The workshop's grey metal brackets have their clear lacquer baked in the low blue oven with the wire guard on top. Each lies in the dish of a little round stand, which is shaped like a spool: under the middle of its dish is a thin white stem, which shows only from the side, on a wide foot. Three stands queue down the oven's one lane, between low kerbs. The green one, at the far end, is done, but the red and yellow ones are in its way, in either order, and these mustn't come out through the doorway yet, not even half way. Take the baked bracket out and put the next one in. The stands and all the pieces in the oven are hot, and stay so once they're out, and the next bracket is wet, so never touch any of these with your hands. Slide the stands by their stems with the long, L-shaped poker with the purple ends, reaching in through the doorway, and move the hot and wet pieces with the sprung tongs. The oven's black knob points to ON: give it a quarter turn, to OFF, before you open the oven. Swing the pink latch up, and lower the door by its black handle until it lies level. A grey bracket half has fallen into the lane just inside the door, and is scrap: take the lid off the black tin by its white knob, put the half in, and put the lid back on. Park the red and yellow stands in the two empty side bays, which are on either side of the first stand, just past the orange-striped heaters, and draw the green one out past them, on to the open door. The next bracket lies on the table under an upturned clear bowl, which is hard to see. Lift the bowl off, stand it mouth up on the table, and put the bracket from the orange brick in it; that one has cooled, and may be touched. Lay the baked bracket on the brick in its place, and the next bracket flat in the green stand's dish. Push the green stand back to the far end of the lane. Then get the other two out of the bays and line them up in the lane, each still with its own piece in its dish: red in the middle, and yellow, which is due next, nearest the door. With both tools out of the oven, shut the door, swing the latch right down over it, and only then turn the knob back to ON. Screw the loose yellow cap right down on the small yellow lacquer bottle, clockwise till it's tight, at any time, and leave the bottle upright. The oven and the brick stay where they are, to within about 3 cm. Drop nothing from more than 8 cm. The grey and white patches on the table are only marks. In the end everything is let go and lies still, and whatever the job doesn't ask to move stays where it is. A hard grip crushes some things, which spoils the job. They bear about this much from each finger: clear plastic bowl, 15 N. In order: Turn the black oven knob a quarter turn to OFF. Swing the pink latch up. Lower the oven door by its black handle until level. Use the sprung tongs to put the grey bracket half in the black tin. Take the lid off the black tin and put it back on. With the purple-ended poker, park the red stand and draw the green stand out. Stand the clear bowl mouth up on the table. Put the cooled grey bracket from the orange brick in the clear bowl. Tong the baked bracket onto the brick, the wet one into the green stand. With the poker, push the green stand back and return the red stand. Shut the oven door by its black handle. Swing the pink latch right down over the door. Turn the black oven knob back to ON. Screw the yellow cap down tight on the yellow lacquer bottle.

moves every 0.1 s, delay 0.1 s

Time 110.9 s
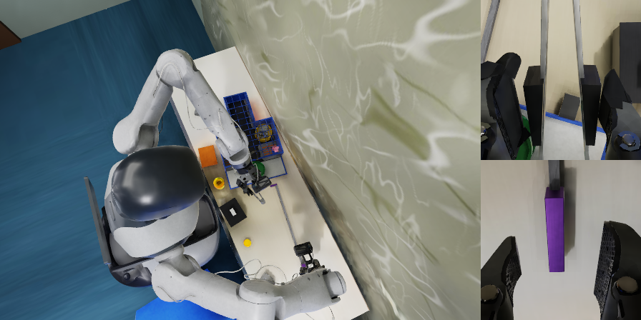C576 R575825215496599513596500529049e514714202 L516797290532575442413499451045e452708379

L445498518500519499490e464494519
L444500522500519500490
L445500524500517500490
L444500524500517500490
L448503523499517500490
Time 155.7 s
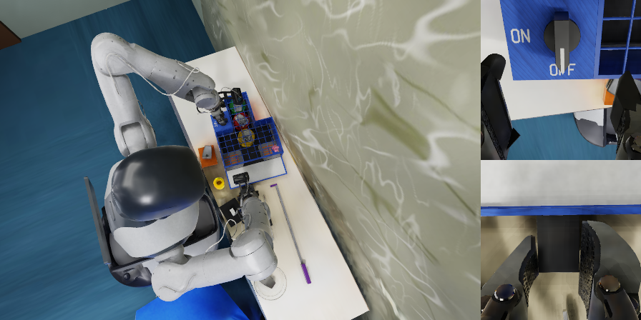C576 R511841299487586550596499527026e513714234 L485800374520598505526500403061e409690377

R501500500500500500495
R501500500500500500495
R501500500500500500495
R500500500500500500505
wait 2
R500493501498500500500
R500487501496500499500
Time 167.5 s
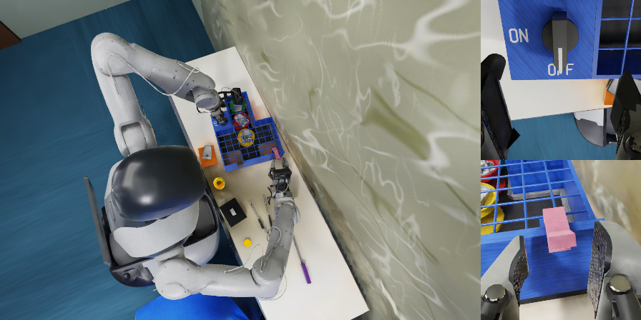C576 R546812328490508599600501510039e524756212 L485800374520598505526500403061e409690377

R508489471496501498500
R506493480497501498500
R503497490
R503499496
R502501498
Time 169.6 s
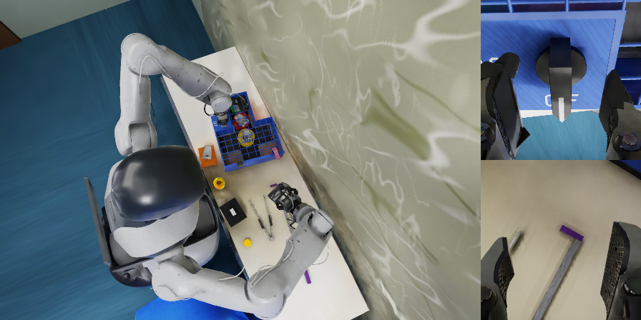C576 R542806292452567556565485574059e521729206 L485816374501600500526500403046e430696380

R491497461484468480500 L501502500500500500493
R484501458488464482500 L501501501500500500486
R479503455490460483500e478461512 L501501501500500500486
R473508454495459485500e477464501 L501500501500500500486
R470512451498457487500 L501500500500500500486
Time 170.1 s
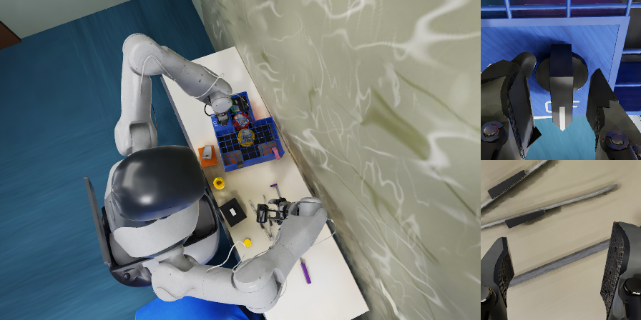C576 R535807270460592507499492600059e513710214 L485817374500600500526500403027e431696381

R466515452502456490500 L500500500500500500486
R464516453504456492500 L500500500500500500488
R464517454504457494500 L500500500500500500493
R464518454504458494500 L500500500500500500495
R468515461504464495500 L500500500500500500495
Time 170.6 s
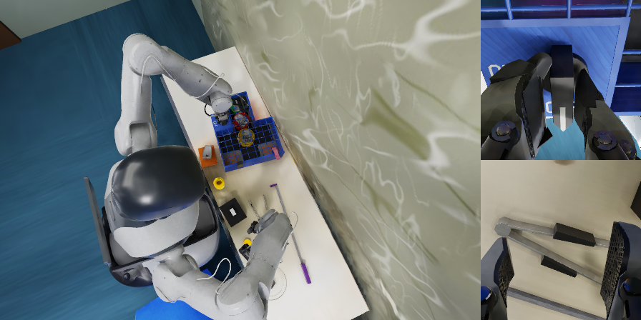C576 R520816245484598487425496566059e504699204 L485817374500600500526500403013e431696381

R471512467503471496500 L500500500500500500495
R481508478502481497500e486491491
R485505486501488499500e490493496
R494501493500494499500
R496500498
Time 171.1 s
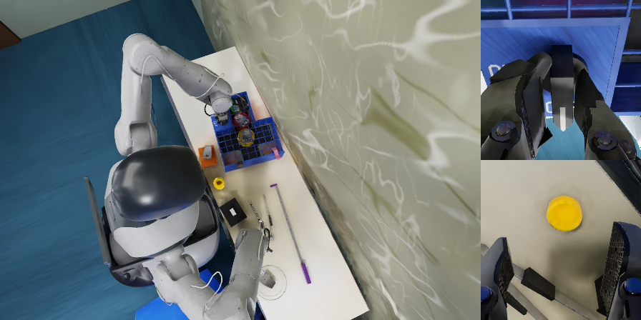C576 R510821233496599487405500531059e497695197 L485817374500600500526500403013e431696381

hold
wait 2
R500506503502500500496 L500500500500506500490
R501511506503500499500 L500500500500512500490
R501522510506500498500 L500500500500523500490
R502531515509500498500 L500500500500533500490
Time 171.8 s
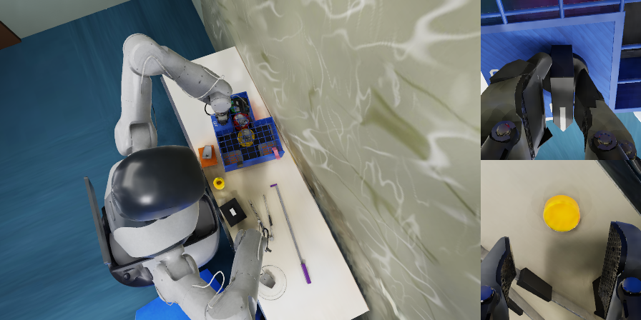C576 R511825235498600491405501530056e499697197 L485817374500600500511500401013e431696380

R499531511507501500500 L500500500500538500490
R498527506504501500500 L500500500500540500490
R498522502 L500500500500540500490
R498519500 L501500500500540500490
R500514500e509506514 L501500500500539500490
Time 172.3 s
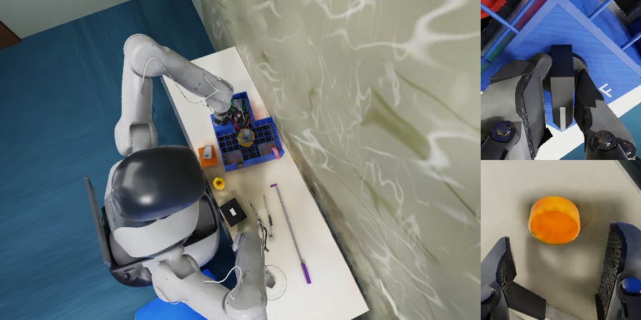C576 R511838239500600500405500531056e508705199 L485817374500600499442499419013e432696380

R500511499e506503515 L501500500500539499490
R500506498499499500493 L501500500500533499490
R499503498499499500493 L501500500500527499490
R500501500500500500486 L501500500500519500490
R500500500500500500486 L501500500500511500490
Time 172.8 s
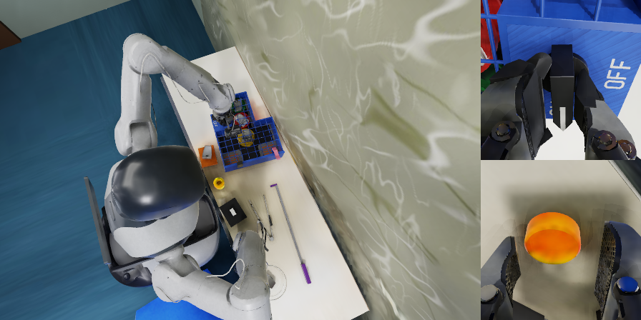C576 R511841239500600500405500530047e510707203 L485817375500600499405500468013e430698383

R500500500500500500486 L500500500500505500528
R500500500500500500486 L500500500500501500528
R500500500500500500486e499498505 L501500500500500500522
R500500499500500500488e499498505 L501500500500500500505
R500500499500500500493
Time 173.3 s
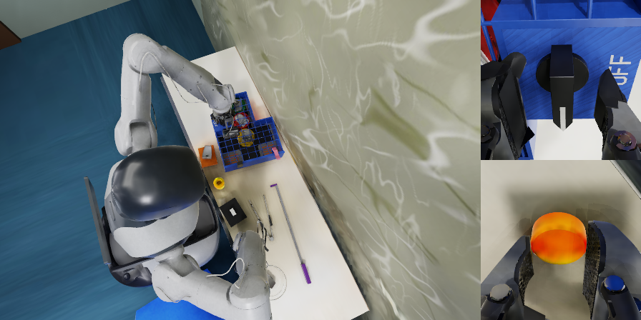C576 R511841239500600500405500530032e510707204 L485817375500600500403500474040e429699384

R500500499500500500493
R500500499500500500493
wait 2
L500492500499500499500
L500483499499499499500
L503477497491491493520e471494501
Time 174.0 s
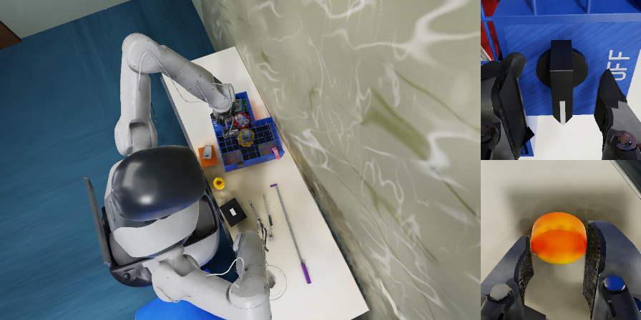C576 R511841239500600501405500530032e510707204 L485815375500600499403499474040e427699384

L504475496483485488520e455501508
L504474497478480485512
L505474495477479484500
Re500498507 L505475494476479484500
Re499498507 L506474494476479484500
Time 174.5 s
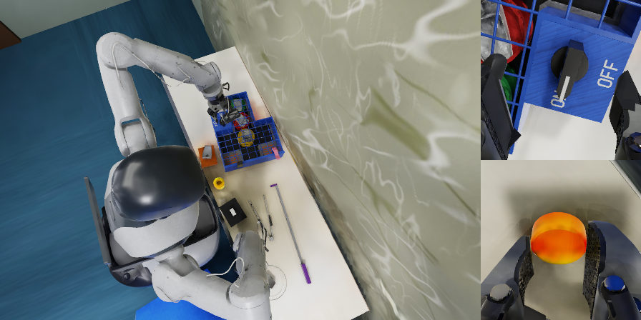C576 R511841239500600501405500530032e510706204 L487803372526592470417506445059e405702387

L505478495479481486500
L503481496483484488500
L501488497489490493500
L500493499493494496500
L501496499497498498500
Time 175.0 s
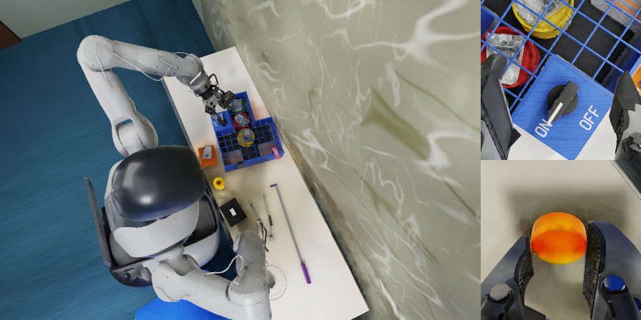C576 R511841239500600501405500530032e510706206 L489793370554572456436500423059e390705386

hold
hold
hold
hold
R500493501 L498502492498500498506
R500486501 L495503485497501497506
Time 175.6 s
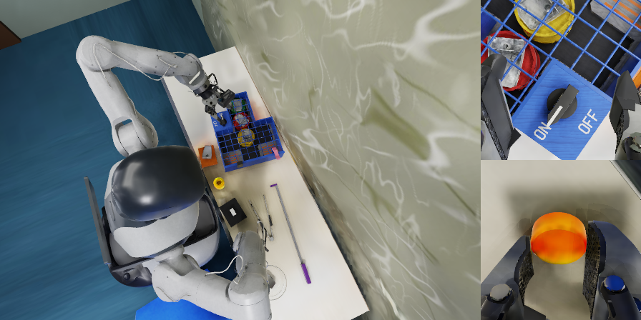C576 R511841239500600500405500530032e509705205 L490793370555570455437500422060e389706386

R501472501 L489507468494503494500
R502462502500499499490 L487509455492505491500
R507455509501493498490 L483512445490506491500
R509453515501487498490 L482512444489505490500
R514451524501479498490 L483516447488505490500
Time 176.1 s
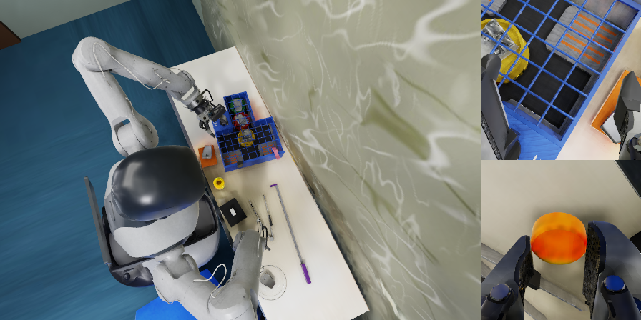C576 R511825240498600499403498524032e498695201 L484797351561556444432501427065e386710387

R518450531501472498490 L486520452489504491500
R522450534501469497490 L487527452488500490500
R521450535501469497490 L486532449487498489500
R519451535502470498490 L481530442486494490500
R518452535502470498490 L479524439486490490500
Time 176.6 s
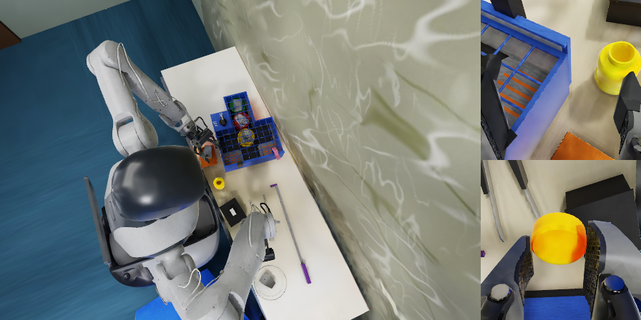C576 R517800254498600499404498471032e489688201 L478809327571530436432504427065e389730396

R516460530501475498490 L483518451488485493500
R513467525501480498490 L491516467491479495500
R509479516501486499490e514510495 L495517482495479496500
R506486512501492499490e516512491 L496517486495482498500
R502494507501496501490 L498513492497487499500
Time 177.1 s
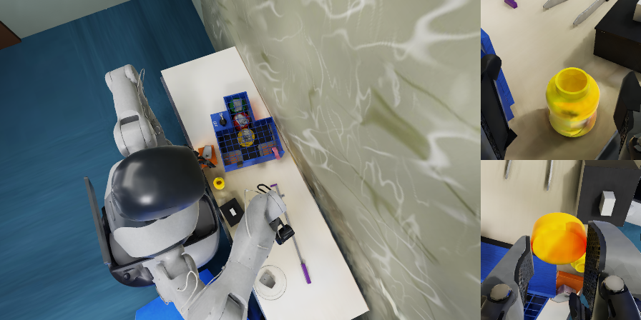C576 R523783265500600499422500438032e490689201 L474818310591512460460502408065e390763395

R501498504 L498507494498492499500
L499503497499497500500
Re505505494 L499501498
Re505505494
R500499502
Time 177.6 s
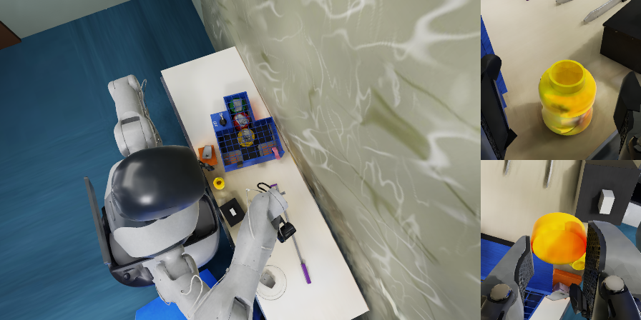C576 R523783266500600498423499436032e493691200 L474821308595510469469500405065e388773391

R501499502
R501499502
R501499501
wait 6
L502505498
L504510497
L509520496
L514527495
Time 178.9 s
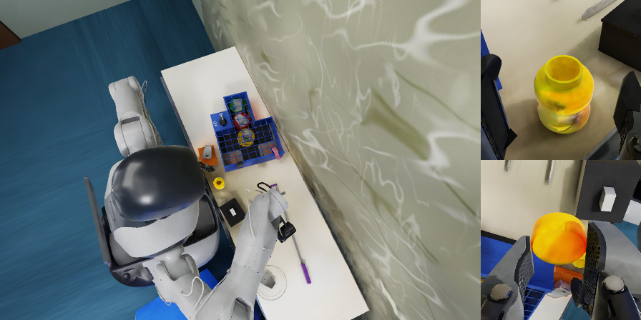C576 R523782267500600499423499436032e494692199 L475824307594511469469499405065e389775390

L516525495
L515521495
L514515496
L513510497
L512506498e499510492
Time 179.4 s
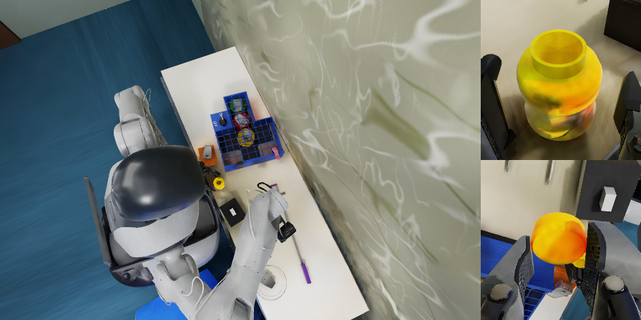C576 R523782267500600499423499436032e494692199 L481834305594511469469499405065e391785385

L510505498e498509492
L505503500500499499460
L502502500500500499460
L501501500500500500460
L500501500501500500460
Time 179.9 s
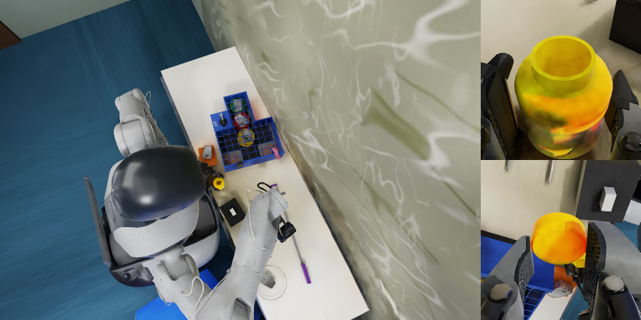C576 R523782267500600499423499436032e494692199 L484836304595510469469500405053e390787383

L500501500501500500460
hold
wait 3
L500492500
L500484500
L501468499
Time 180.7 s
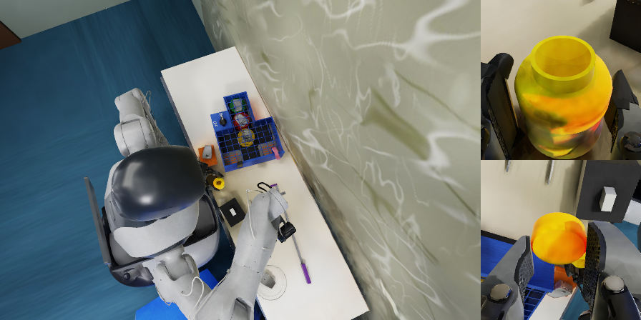C576 R523782267500600499423499436032e494692199 L484834304595511470469500405053e391786384

L502458498
L513454486499507498490
L523455475499514498490
L535455468499518497490
L542457462499520496490e531515499
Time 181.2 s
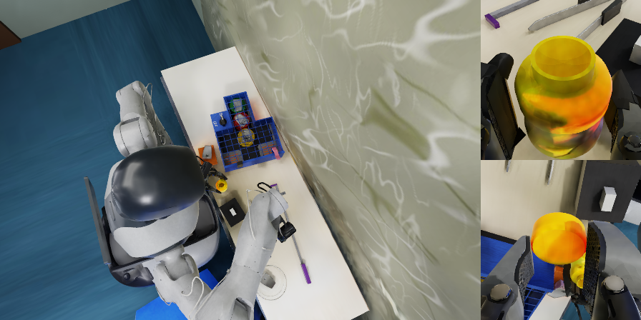C576 R523782267500600499423499436032e494692199 L489817296589512456456499410053e396782388

L546462462499520496490e539522493
L547468464499520496490
L550475464500520497490
L552476462501520498490
L546478467500517497490
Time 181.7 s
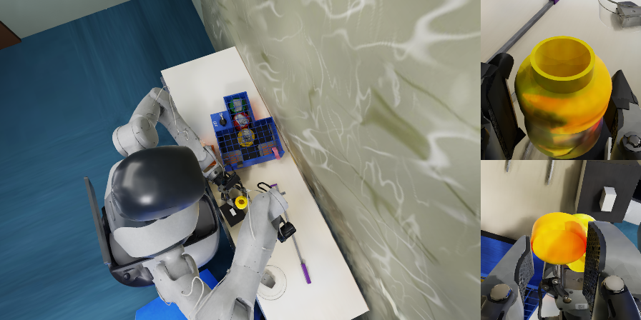C576 R523782267500600499423499436032e494692199 L510804275565511425424498435052e417791384

L540480473500515497490
L527488482500510499490
L519490490500505498490
L508495495
L504497498
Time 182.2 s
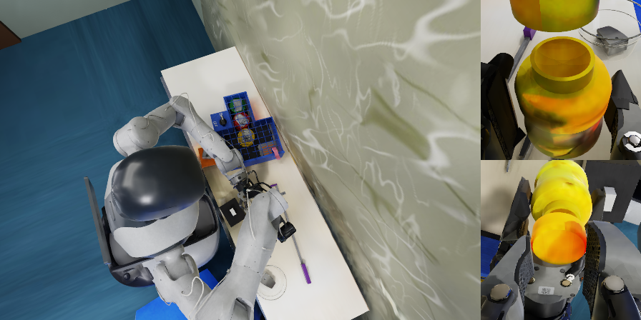C576 R523782267500600499423499436032e494692199 L524798265549510413413500451052e438793377

L501498499
L500498499
L500498499
L500497500
L500497500
L500498499
L500498500
L500497500
L500498500
L500498500
L500498500
R498505502501500500505 L500498499
R497510504 L500498499
R495513503 L500498500
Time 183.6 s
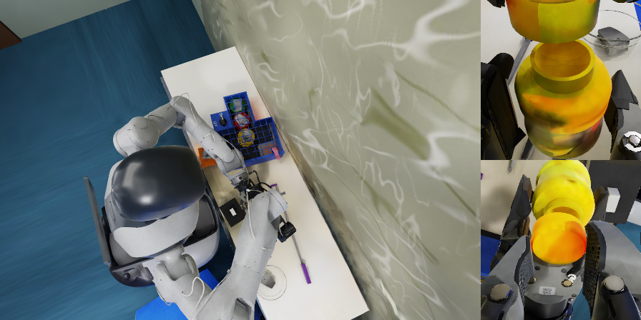C576 R524783267500600500423501436032e495693199 L525798264549510413413500451052e439793376

R496512501e515514494 L500498500
R497510500e516516491 L500498500
R496509501 L500498500
R498506500 L500497499
R498502500 L500497499
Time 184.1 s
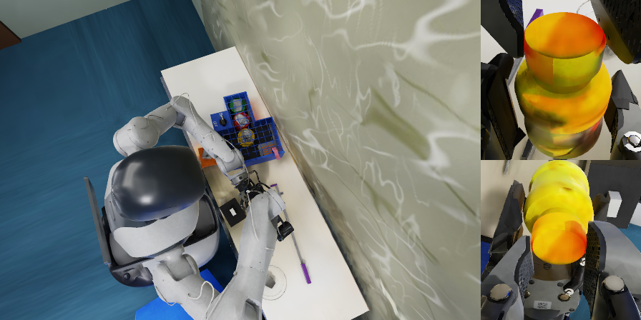C576 R523788268500600500423500436032e500697197 L525798265549511413413500451052e439793376

L500498499
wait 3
R500501501500506500500
R500501501500512500500
R500502500500525500500
R500502500500536500500e492491508
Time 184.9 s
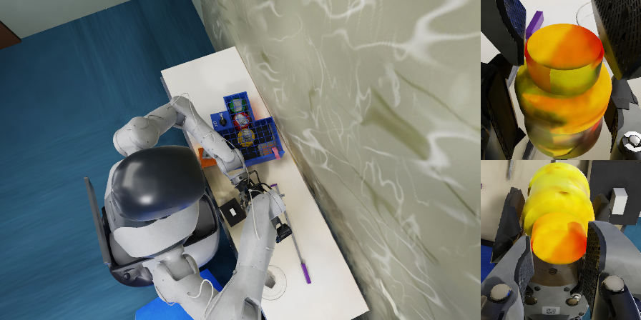C576 R523789268500600501414500449032e499696198 L525797264549510413413500451052e439793376

R501501500499542500500e492491509
R501502501499545500500
R501501500500544500500
R501501500500543500500
R502501500500544500500
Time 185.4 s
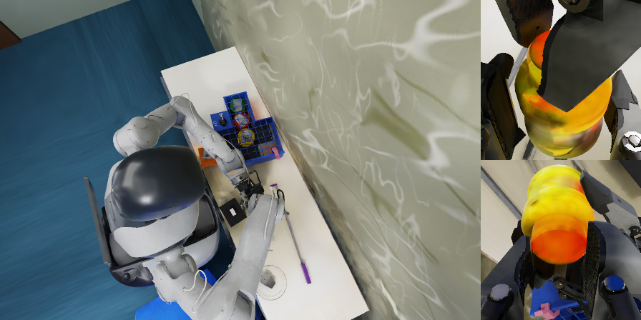C576 R523790268499600501404499528032e495692202 L525798264549510413413500451052e439793376

R502501500500544500500
R502500500500543500500
R502500499499542500500
R503500499499535500500
R503500499500529499505
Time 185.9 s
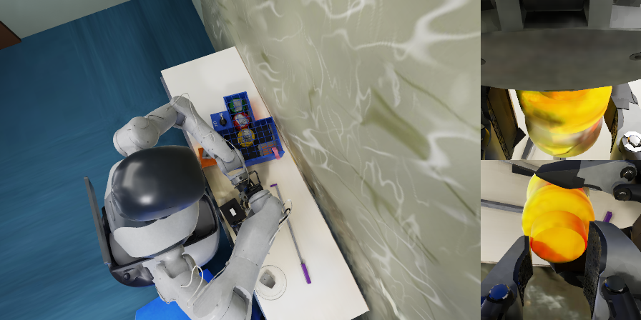C576 R523790268499600501454499589033e493690205 L525798264548510413413500452052e439793376

R502501499500519499500e491493509
R500501499500511500500e488490513
R501501499499505500514
R500501499499501500513
R500501499499500500509
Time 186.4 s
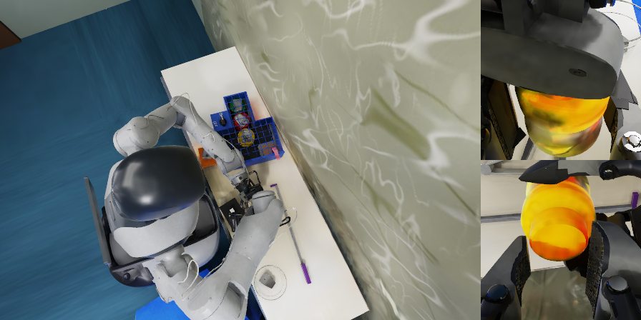C576 R524790268500600501479499598040e490688207 L525797264548510413413500451052e439793376

hold
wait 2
R499500501500492500500
R499500501500485500500
R500500500500471500500
R499500500500458500500
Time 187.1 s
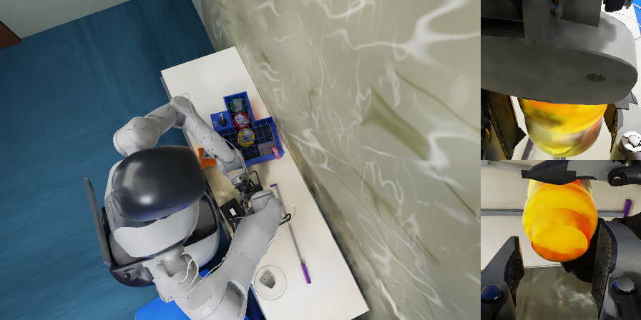C576 R524790268500600500461500592045e490688207 L525797264548510413413500451052e439793376

R499500499500452500500
R499499499500449500500
R499499499500448500500
R498500500500448501500
R498500500500449501500
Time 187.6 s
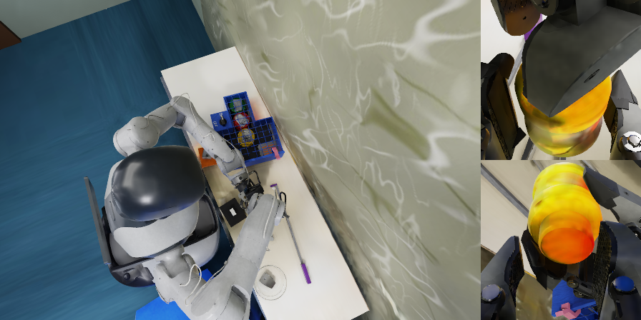C576 R524790267500600500402500522045e492690204 L525797264548510413413500451052e439793376

R499500501501450500500
R499499502501458500500
R498500501501466501500
R497500502501478502500
R497501502501487502500
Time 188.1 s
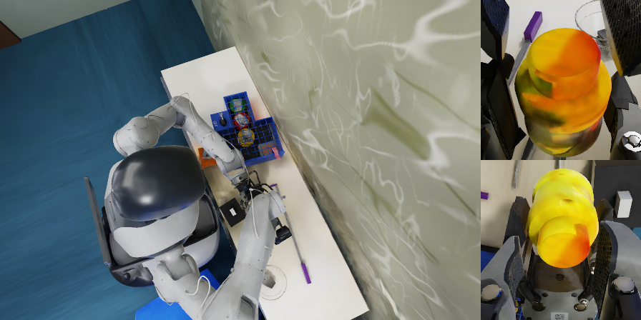C576 R523789267501600499416500446045e498695199 L525797264548510413413500451052e439793376

R499501502501494500495
R499500501501499500495e504506495
R499500501501500501490e504504496
R499501501501500501490
R500500500500500500490
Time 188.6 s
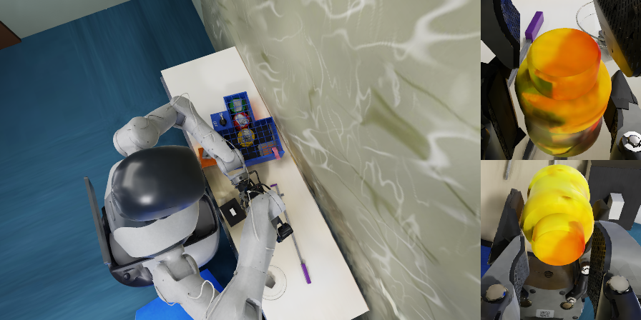C576 R523790267500600500421500439036e500697197 L525797264549510413413500451052e439793376

R500500500500500500490
R500500500500500500490
R500500500500500500495
R501500500500500500495
R501500500500500500495
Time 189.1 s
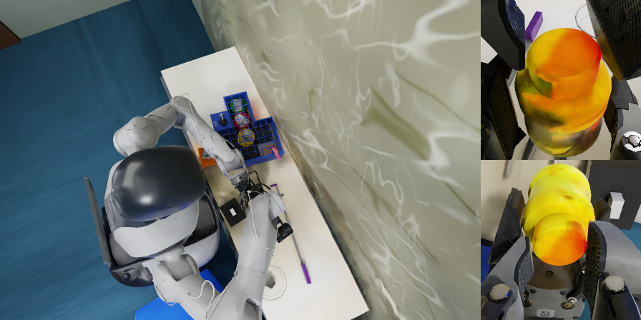C576 R523790267500600500421500439033e500697198 L525797264548510413413500451052e439793376

R500500500500500500505
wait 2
R500500500500507500500
R500500500500513500500
R501499500500526500500
R501499499500538500500
R501499498499543499500
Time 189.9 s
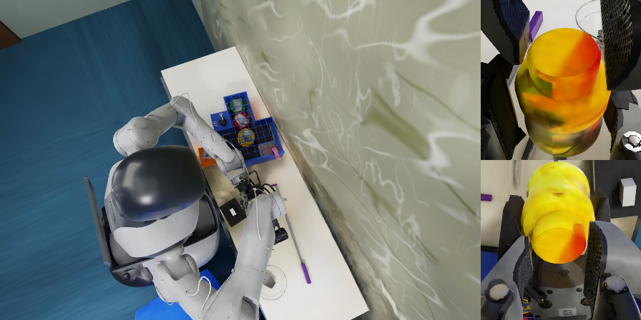C576 R523790268499600501406500465033e497694199 L525797264548510413413500451052e439793376

R501499498499545499500
R501499498499546500500e493493507
R501500498499546500500e495495506
R501500498499545500500
R501500498499544500500
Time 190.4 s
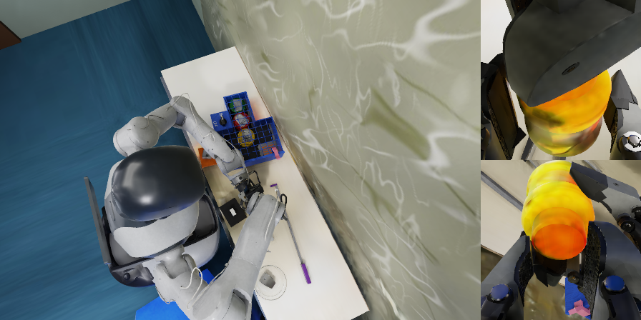C576 R523789268500600501413499549033e492690203 L525797264548510413413500452052e439793376

R501501498499537500500
R501501499500530500500
R501501499500520500500
R500500499499512500500
R500500499499506500500
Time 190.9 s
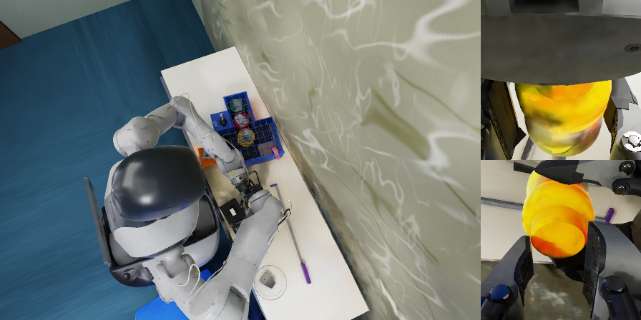C576 R523789268500600501452499588032e491689205 L525797264548510413413500451052e439793376

hold
hold
hold
R500501499500500500514
R500501499500500500514
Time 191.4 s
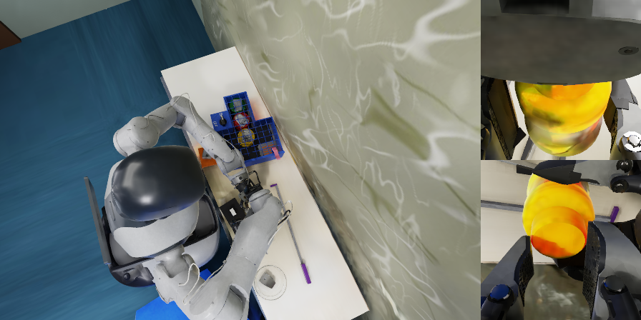C576 R523789268500600500455500589034e491688205 L525797264548510413413500451052e439793376

R500500499500500500509
L499502500
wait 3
R500494500
R500487500
R505480492500499501500
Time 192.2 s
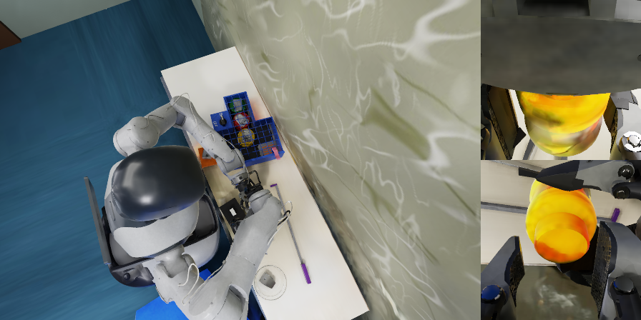C576 R523788267499600500455500589045e490688205 L525797264549510413413500451052e439793376

R510476483500497501500
R517480468499495502500
R521485458498493503500
R520489461499495503500
R517491468500496503500
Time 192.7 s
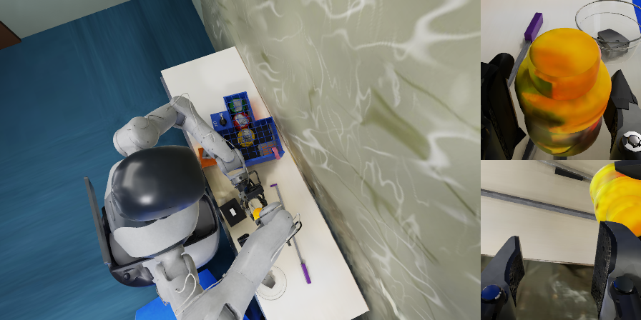C576 R529779253495600496447501585045e486688198 L525797264548510413413500451052e439793376

R511494479500497502500
R507496487e495497502
R503497495e495495505
R503498498
hold
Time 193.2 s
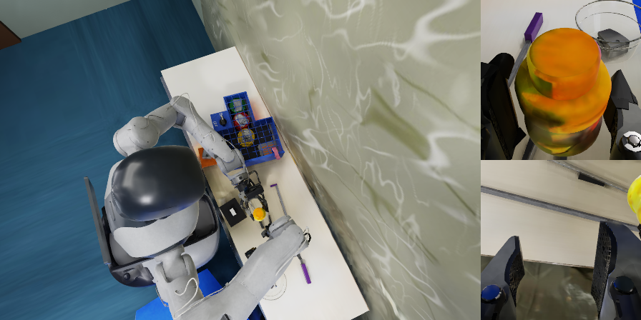C576 R533777244493600496444500583045e485688194 L525797264548510413413500451052e438793377

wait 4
L494502505500497500490
L488504510500494500490
L473508521499489500490
L463511530499484500490
L454517534499481501490
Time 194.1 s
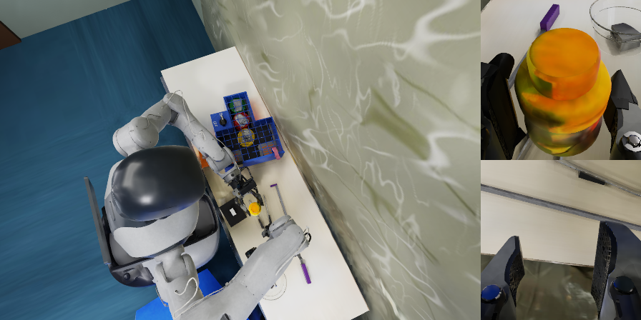C576 R533777244493600496444500583045e484688194 L519799272560509421421501439052e428793381

L451516535498481501490
L451520534499482501490
L455522534500481501490
L456529534499481502490
L457534534499482503490
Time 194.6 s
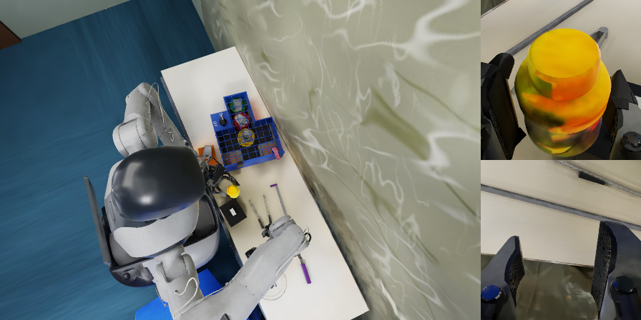C576 R533777245493600496444500583045e484688194 L498808292586507449449501414052e400785388

L464540529500484503490
L470542524501487503490
L482541513500493502490
L493540503
L499529500
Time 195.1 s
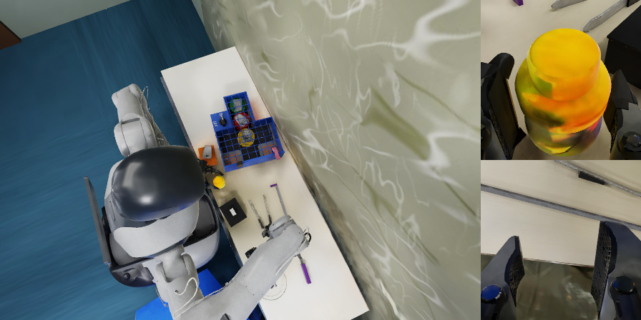C576 R533777245493600496444500583045e484688194 L484827304594510469468500405052e389783385

L500520500
L500512500
L500509500
L501504499e496504495
L500503499e495502496
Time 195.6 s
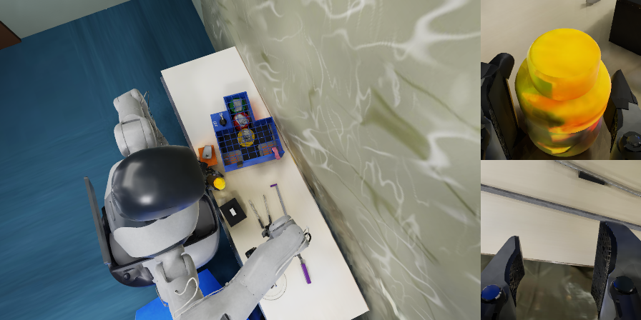C576 R533777245493600496444500583045e484688194 L484835304595509469469500405052e389787382

L499503500
L499503500
L499502500
L499502500
L500502500
L500502500
L499502500
L499502500
L500502500
L500502500
L499502500
L499502500500500501514
L500502500500499501514
